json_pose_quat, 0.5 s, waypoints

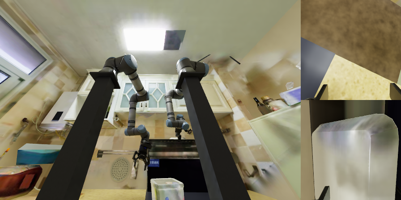R 696 -353 492, 76 0 -65, -65 0 -76, 87. L 383 60 230, -41 12 -90, -40 87 29, 88. Camera -459 -25 305, 83 1 55, 0 -100 0
{"right": {"position": [0.696, -0.353, 0.492], "rotation": [0.297, -0.643, 0.640, -0.298], "gripper": 0.087}, "left": {"position": [0.383, 0.060, 0.230], "rotation": [0.191, 0.233, -0.948, -0.108], "gripper": 0.088}}

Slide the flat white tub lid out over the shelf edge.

{"right": {"position": [0.707, -0.353, 0.481], "rotation": [0.296, -0.643, 0.640, -0.298], "gripper": 0.088}, "left": {"rotation": [0.191, 0.233, -0.947, -0.107]}}
